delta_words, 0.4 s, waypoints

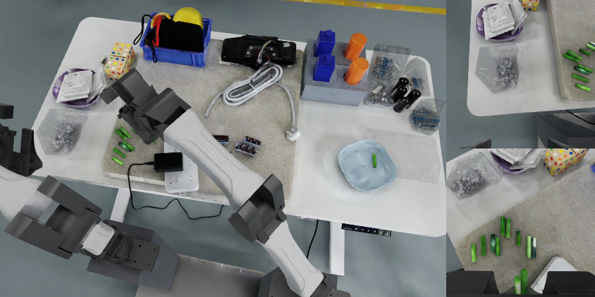R -180 735 379, -41 82 39, 68 -1 73, 13. L -456 700 290, 14 83 55, 97 -1 -23, 73. Camera 873, 0 91 42, 100 0 0

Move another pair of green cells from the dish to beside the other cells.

R left 32 down 43 away 4 tipaway 1 ccw 2 tipleft 2 close 13 L down 1 near 1 tipaway 0
